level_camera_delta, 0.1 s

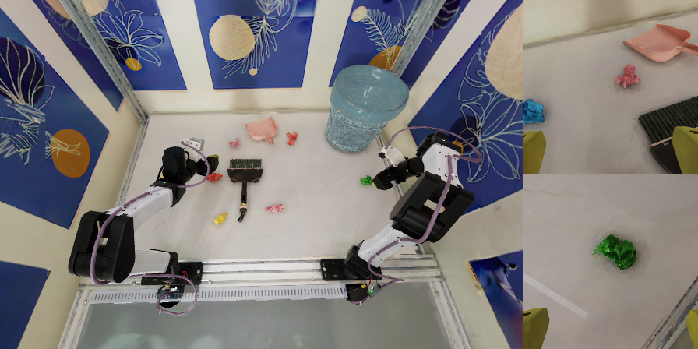R 451 733 421, -19 94 28, 83 1 56, 89. L -225 701 505, 28 44 86, 95 -1 -31, 83. Camera 846, -1 86 51, 100 1 0

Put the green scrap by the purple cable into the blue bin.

R496514502499495500501 L500500500500500500499
